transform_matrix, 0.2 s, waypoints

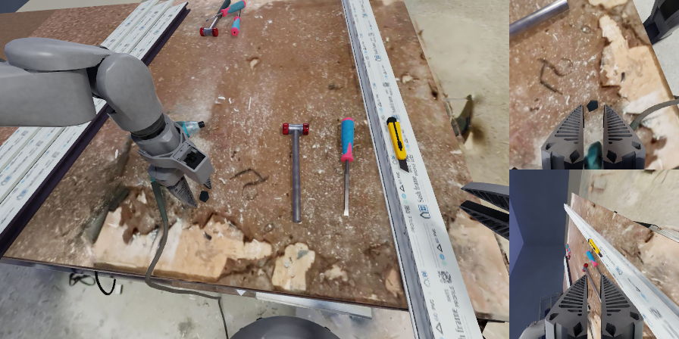R 524 -255 153, 69 52 -50, -39 -30 -87, 30. L 557 257 18, -3 -3 -100, -91 42 1, 48. Camera 327 24 537, 50 17 -85, 13 -98 -12
right matrix: 0.601 -0.395 0.695 0.524 -0.799 -0.299 0.522 -0.255 0.002 -0.869 -0.496 0.153; gripper: 0.030
left matrix: -0.420 -0.907 -0.027 0.557 -0.907 0.421 -0.034 0.257 0.042 0.010 -0.999 0.018; gripper: 0.048

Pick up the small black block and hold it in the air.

right matrix: 0.596 -0.393 0.700 0.524 -0.803 -0.301 0.515 -0.255 0.009 -0.869 -0.495 0.152; gripper: 0.031
left matrix: -0.415 -0.910 -0.021 0.562 -0.909 0.416 -0.034 0.255 0.040 0.005 -0.999 0.017
